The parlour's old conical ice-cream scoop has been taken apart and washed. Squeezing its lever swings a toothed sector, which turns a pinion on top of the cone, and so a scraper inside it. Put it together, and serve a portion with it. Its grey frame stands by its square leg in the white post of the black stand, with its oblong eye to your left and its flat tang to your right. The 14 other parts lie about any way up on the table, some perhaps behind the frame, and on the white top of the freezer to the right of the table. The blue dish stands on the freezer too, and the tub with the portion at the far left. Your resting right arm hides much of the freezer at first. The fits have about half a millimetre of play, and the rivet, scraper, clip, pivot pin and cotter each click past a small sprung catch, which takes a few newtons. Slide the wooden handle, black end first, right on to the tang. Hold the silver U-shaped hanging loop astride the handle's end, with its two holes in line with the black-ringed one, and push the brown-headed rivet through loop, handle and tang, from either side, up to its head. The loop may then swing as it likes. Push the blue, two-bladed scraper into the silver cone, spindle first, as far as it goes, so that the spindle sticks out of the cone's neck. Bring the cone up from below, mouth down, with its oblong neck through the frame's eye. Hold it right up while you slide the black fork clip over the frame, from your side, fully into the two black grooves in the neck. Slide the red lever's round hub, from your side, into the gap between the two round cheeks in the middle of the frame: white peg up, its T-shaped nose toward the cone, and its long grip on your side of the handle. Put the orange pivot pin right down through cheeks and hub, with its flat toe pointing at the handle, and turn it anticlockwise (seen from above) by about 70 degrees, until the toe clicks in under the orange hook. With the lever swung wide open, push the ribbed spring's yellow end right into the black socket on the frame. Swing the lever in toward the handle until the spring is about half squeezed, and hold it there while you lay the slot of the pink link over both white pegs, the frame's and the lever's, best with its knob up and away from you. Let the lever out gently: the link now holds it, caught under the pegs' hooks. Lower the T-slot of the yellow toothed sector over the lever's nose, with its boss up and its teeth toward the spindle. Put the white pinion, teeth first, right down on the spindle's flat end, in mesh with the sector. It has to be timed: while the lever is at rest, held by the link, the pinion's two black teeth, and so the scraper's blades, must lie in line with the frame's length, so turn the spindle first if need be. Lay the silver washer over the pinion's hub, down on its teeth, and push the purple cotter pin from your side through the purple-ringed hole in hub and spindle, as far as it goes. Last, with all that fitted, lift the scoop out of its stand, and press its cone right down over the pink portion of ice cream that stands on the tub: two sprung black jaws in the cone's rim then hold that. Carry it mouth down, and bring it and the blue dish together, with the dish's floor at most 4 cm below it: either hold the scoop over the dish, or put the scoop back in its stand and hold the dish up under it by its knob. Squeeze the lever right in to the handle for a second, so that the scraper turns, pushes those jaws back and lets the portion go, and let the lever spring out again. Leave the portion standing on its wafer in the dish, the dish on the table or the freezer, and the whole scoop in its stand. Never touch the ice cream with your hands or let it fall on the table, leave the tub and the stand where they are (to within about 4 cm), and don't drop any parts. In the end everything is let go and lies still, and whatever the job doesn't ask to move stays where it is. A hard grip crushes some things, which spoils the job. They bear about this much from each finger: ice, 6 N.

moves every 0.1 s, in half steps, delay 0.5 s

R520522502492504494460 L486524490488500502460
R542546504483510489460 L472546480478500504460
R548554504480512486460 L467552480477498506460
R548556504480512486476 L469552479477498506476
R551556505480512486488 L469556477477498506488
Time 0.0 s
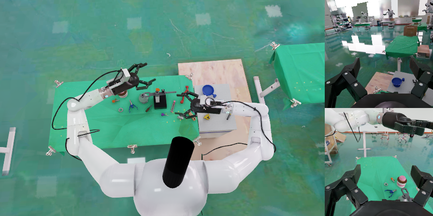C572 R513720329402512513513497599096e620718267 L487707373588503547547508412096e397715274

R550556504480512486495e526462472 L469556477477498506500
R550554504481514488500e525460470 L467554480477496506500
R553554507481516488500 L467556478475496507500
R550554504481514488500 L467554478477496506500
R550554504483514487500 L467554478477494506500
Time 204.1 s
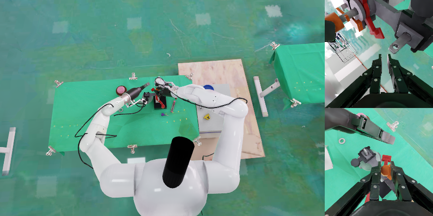C572 R487784378449576539561500579020e584694311 L474796394552554566433574492012e408727276

R500510500
R499512498
R499510498502502499490
R500510500
R500510500
R500506500
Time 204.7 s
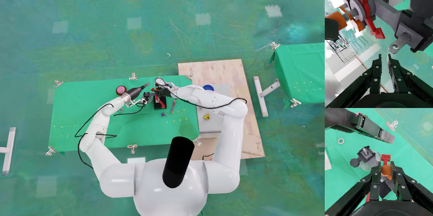C572 R487786378450576540562499578020e584695311 L474796394552554566433574492012e408727276

hold
hold
hold
R500500500500494500490
R499500498500488500490
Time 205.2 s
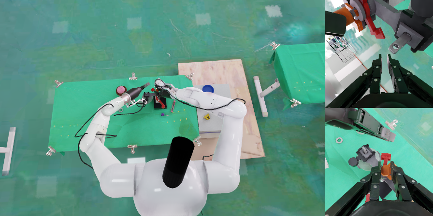C572 R487788377450576541563499578020e584696310 L474796394552554566433574492012e408727276

R501500497496488501490
R501500497496488501490
R499500498498490501490
R499502498498490501490
R501500497498488501490
R501500497498488501490
R499500498498488501490
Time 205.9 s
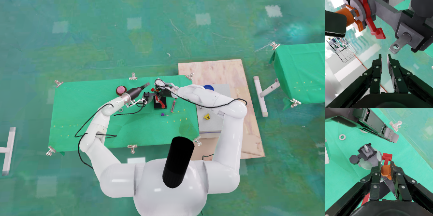C572 R487788377446576536554498584020e584696310 L474796394552554566433574492012e408727276

R499500498496488501490
R499500498497488503490
R499500498499488503490
R499500498498488501490
R499500498498488501490
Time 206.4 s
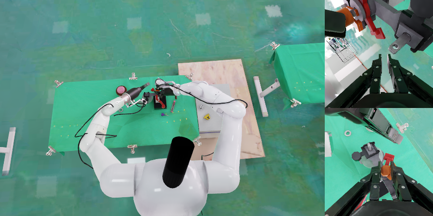C572 R486788377442576529543498590020e582698311 L474796394552554566433574492012e408727276

R499500498498488501490
R499500498498488501490
R497500499500492500490
hold
R502500499500500500514
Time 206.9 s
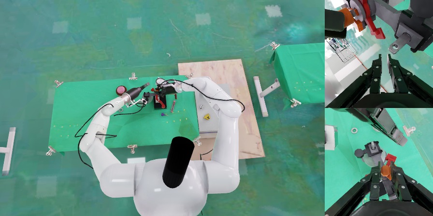C572 R486788377438576521531498595020e578699312 L474796394552554566433574492012e408727276

R502500499500500500510
R500500500500500500508
hold
hold
hold
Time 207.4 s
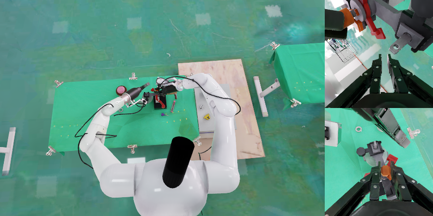C572 R486788377437576518526499597020e573699313 L474796394552554566433574492012e408727276

hold
R500498500500508500500
R501500502500516500500
R506504504501518497500
R511506507501518497500
R506500504504516499500
R508500506504518499500
R506502506504516499500
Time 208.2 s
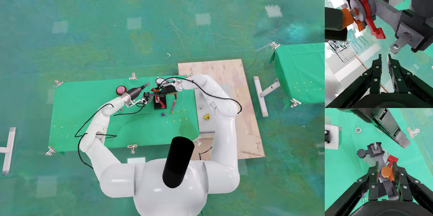C572 R485787376438576521531500595028e576699312 L474796394552554566433574492012e408727276

R506500506502516499500
R504500505502514499500
R504498505503512497500
R503500503501510497500
R501498504504510499500
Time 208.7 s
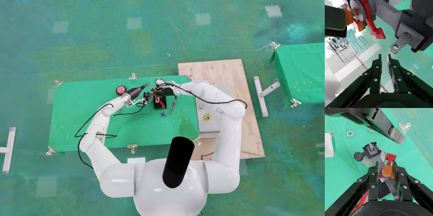C572 R486788376443576531548500588028e583697310 L474796394552554566433574492012e408727276

R499500503502512499500
R500500500502508499500
hold
hold
R502502499501500497472
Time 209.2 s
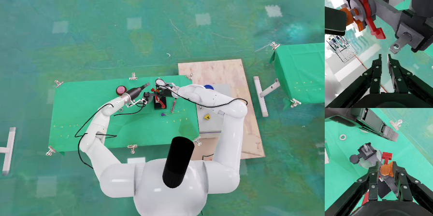C572 R487788377448576538560500580028e584695310 L474796394552554566433574492012e408727276

R502502499501500497472
R500500500500500500481
R500500500500500500481
R500500500500502500481
R500500500500496500490
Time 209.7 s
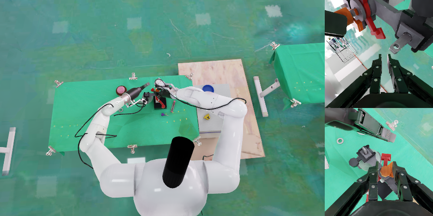C572 R487788378450576541563499578021e584695311 L474796394552554566433574492012e408727276

R500500500500492500490
R500500500498494501490
R500500500500490500490
R497500499500490500490
R498500501499492503490
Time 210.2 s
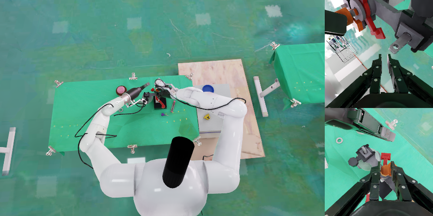C572 R487788377449576541561498580021e584695311 L474796394552554566433574492012e408727276

R500500500498490501490
R499500498498488501490
R497498499500486500490
R497500499499488503490
R499500498499494503490
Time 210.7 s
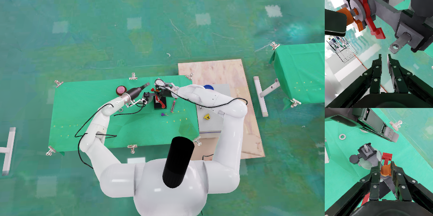C572 R487788377446576536554498584021e584695311 L474796394552554566433574492012e408727276

hold
hold
hold
hold
R500500500500492500490
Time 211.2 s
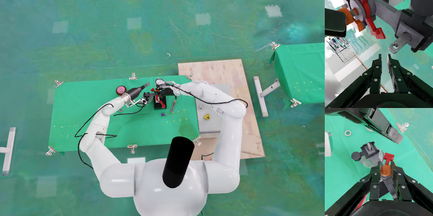C572 R487788377443576530546499589021e583697311 L474796394552554566433574492012e408727276

R500500500500488500490
R497500499498488501490
R497500499500486500490
R497500499498488501490
R497500499498488501490
R497500499500486500490
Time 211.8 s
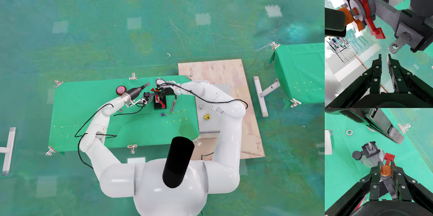C572 R487788377441576528541499591021e582698311 L474796394552554566433574492012e408727276

R497500499500486500490
R497500499498494501490
hold
R498498501500500500514
R500498500502500499509
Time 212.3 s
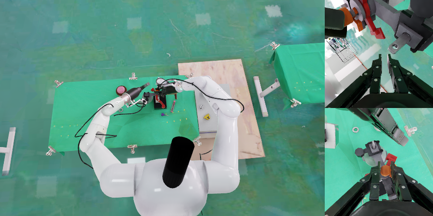C572 R487788377438576520529498596021e577699312 L474796394552554566433574492012e408727276

R500498500502500499507
R501500504
R503502503
hold
R498500501500508500500
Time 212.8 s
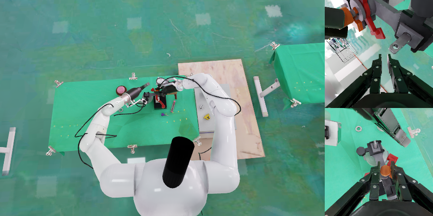C572 R486788376437576517526499597029e573699313 L474796394552554566433574492012e408727276

R501500502500516500500
R505502502502516499500
R508502506502518499500
R506500504502518499500
R504498505502516499500
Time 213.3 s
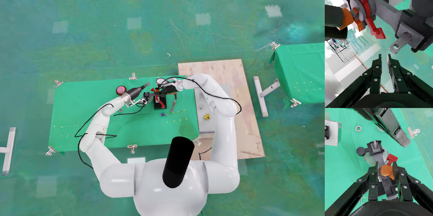C572 R486788376438576519529500596029e575699312 L474796394552554566433574492012e408727276

R504498505502516499500
R503498503502516499500
R503498503504514499500
R501498504504512499500
R501498502502510499500
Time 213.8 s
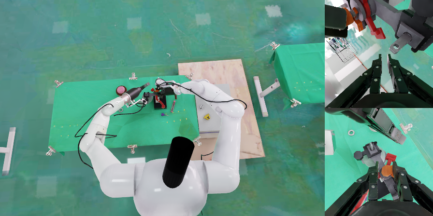C572 R486788377442576529545500589029e582697311 L474796394552554566433574492012e408727276

R500496500502510499500
R498496501502510499500
R498498501502508499500
hold
hold
